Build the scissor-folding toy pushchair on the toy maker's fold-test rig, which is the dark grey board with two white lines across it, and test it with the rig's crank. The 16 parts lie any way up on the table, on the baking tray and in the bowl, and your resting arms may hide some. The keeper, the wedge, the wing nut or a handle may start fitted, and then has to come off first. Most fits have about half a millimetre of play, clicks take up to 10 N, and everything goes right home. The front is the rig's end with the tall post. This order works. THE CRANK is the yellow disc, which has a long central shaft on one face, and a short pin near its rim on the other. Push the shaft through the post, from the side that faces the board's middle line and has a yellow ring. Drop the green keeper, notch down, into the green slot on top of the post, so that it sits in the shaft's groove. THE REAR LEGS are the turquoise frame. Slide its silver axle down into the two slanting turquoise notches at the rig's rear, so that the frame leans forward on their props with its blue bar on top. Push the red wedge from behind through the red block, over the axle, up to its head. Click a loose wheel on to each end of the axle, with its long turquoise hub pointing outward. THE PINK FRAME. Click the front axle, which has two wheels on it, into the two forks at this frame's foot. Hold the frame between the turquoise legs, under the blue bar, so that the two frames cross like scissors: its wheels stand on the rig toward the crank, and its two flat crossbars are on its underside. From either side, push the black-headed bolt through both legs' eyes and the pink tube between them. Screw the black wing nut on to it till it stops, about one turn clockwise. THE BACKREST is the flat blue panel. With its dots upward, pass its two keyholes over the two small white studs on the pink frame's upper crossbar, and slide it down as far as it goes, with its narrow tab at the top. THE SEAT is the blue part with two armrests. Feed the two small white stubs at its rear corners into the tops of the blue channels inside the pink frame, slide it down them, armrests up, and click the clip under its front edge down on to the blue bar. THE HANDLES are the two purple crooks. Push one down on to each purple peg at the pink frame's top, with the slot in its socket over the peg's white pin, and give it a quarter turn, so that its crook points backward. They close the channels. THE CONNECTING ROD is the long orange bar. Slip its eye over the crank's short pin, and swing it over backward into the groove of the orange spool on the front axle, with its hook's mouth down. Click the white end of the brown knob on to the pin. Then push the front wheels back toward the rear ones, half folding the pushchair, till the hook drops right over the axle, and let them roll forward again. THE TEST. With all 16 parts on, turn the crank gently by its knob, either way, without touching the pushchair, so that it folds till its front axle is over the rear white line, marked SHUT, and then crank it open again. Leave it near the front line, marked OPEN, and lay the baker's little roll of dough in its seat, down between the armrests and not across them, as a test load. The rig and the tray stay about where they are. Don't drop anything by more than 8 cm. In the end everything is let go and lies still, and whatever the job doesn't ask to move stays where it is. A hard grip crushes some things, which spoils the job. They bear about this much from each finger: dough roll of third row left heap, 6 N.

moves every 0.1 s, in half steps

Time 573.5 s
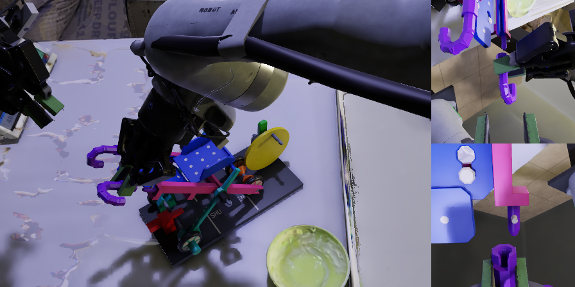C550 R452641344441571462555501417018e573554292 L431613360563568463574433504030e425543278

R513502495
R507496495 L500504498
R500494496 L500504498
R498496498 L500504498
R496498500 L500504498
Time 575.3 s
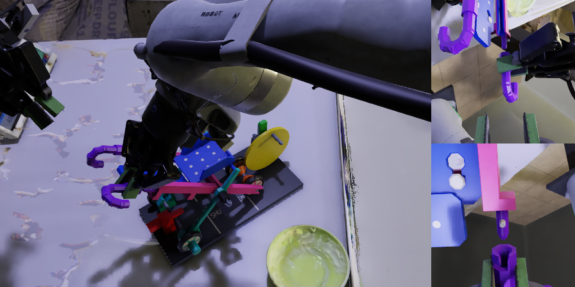C550 R454641343442572463554501416018e573553289 L431614360563568463574433504030e425542277

R498498504
R498496504
R498496504
hold
hold
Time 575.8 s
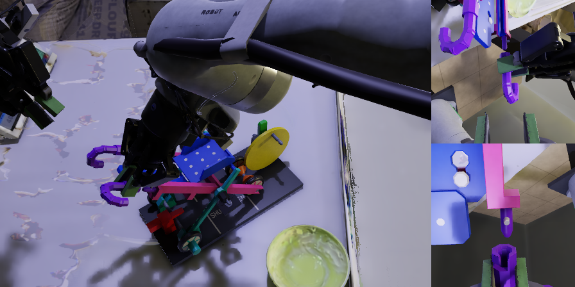C550 R453640344441572463554501416018e573553290 L431614360563568463574433504030e425542277

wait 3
R504504498
R506508499
R508512497
R510514497
R510514497
R510512497
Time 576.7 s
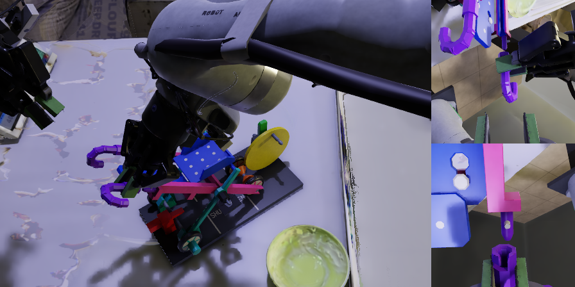C550 R453641344441571462555501416018e574553291 L431614360563568463574433504030e425542277

R510510499
R510508499
R510508499
R510508499
R508508497
R508506497
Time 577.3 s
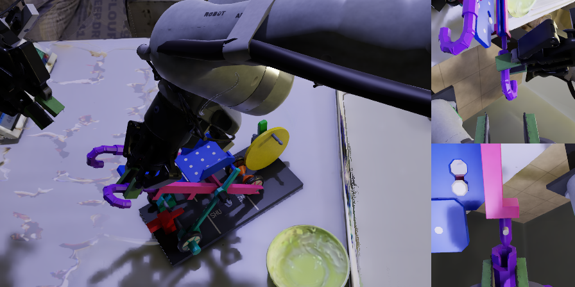C550 R454642344441571462555501416018e574554291 L431614360563568463574433504030e425542277

R504504498
hold
hold
R502496498
R502496498
R502496498
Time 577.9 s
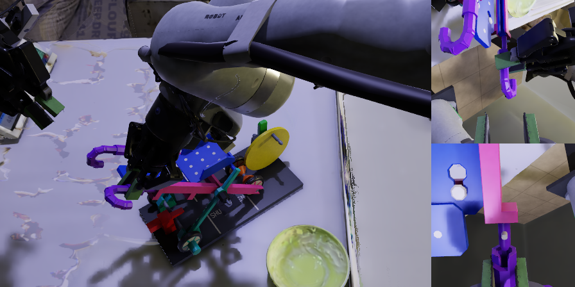C550 R454643344441572462555501416018e574553291 L431614360563568463574433504030e425542277

R502498498
hold
hold
hold
hold
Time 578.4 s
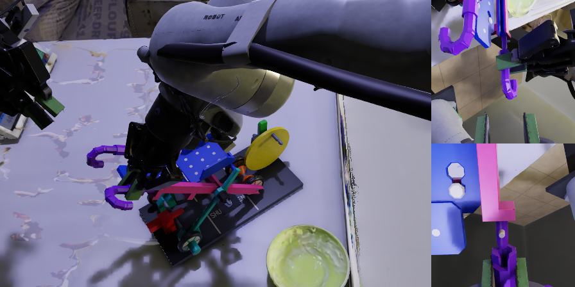C550 R455642344442572463555501416018e574553290 L431614360563568463574433504030e425542277

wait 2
R502502504
R504504504
R507508507
R509512507
R507510507
R507512507
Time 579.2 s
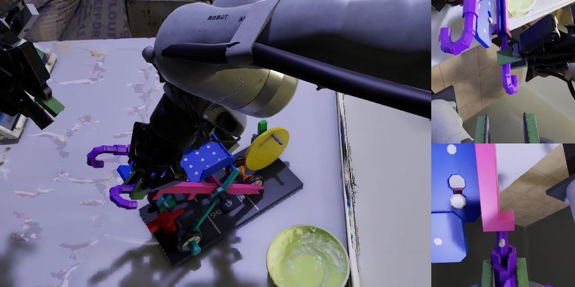C550 R456644345442572463554501416018e574553290 L431614360563568463574433504030e425542277

R507512507
R507514507
R509516507
R509516509
R507514507
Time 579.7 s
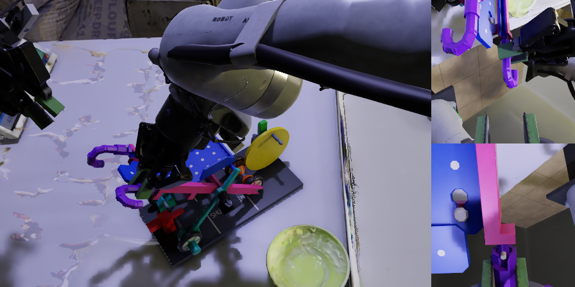C550 R458645346442573464554501416018e574553290 L431614360563568463574433504030e425542277

R507516507
R507518509
R507518509
R505514507
R502512504
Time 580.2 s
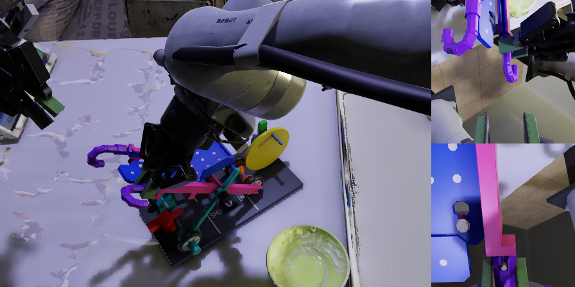C550 R459647347442573464554502416018e575553290 L431614360563568463574433504030e425542277

R500510504
R500510504
R500510504
R500510504
R500508504
R500508504
R501508506
R501508506
R500506504504504504490
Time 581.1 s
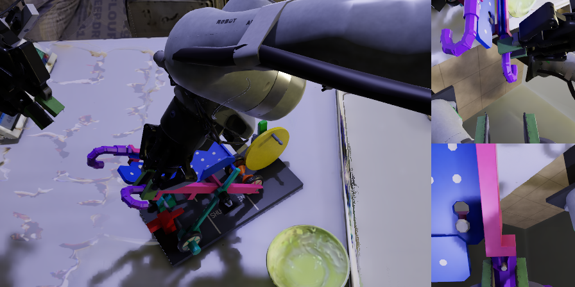C550 R459647347442573464554502416018e575553290 L431614360563568463574433504030e425542277

R500504502509510507490
R500504500515518510490
R504502498521522511490
R510498501525526511490
R512496501527528509490
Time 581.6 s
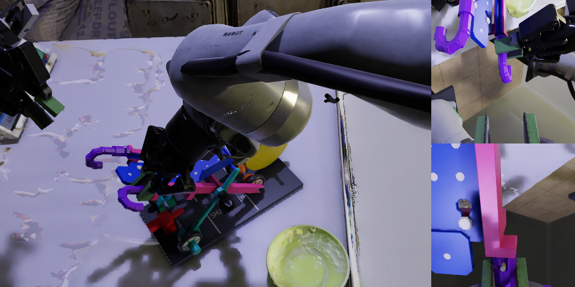C550 R458648347433569474546511412018e576551287 L431614360563568463574433504030e425542277

R512496501527528509490
R512498501527528507490
R512498499520518504490
R510496499512510499490
R510494501506504497514
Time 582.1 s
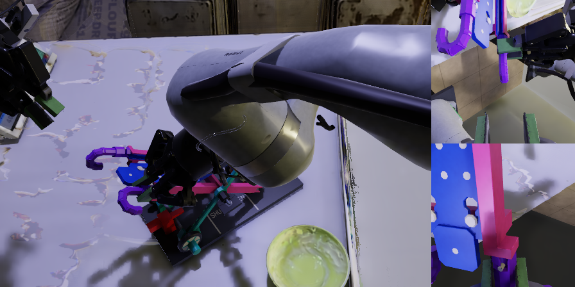C550 R458648347426567493532526409018e574546277 L431614360563568463574433504030e425542277

R508496501502502498513
R506498501502502498513
R504496498502502498505
R496490498
R493486495
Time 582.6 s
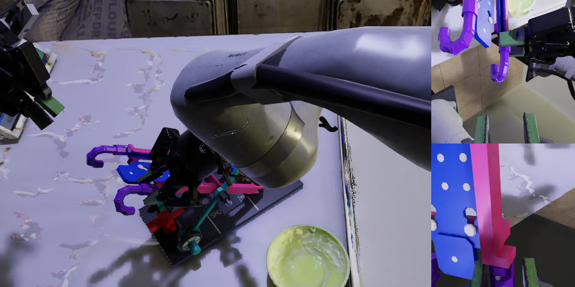C550 R460649348427568494531526408031e574546277 L431614360563568463574433504030e425542277

R493488495
R495492495
hold
hold
hold
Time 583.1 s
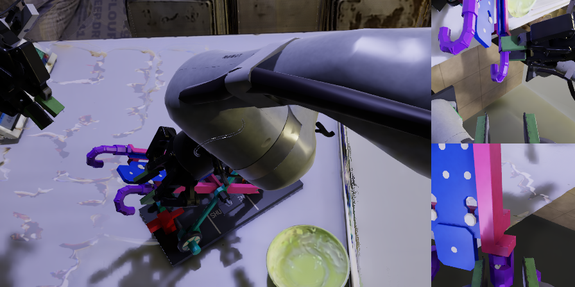C550 R459647347427568495531527409031e573545274 L431614360563568463574433504030e425542277

R518486502
R536468504
R570462506498500500505
R598462508500498498505
R624488507501496492500 L517518490500500498506
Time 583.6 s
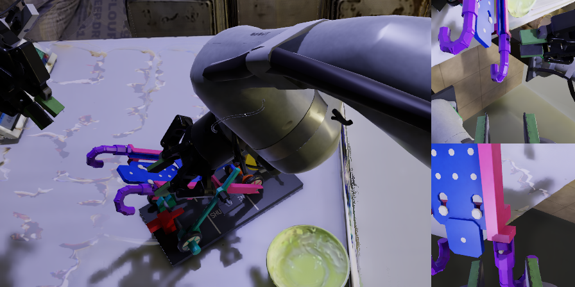C550 R465643349425566494530525408036e573543268 L431614360563568463574433504030e425542277

R640514508501494488500 L535538480498498498506
R646532507501494488500 L554556468498498498506
R644542507499494490500 L567564462
R644544507497492492500 L574564456498496498500
R642546507497490492500 L576560457498496496500
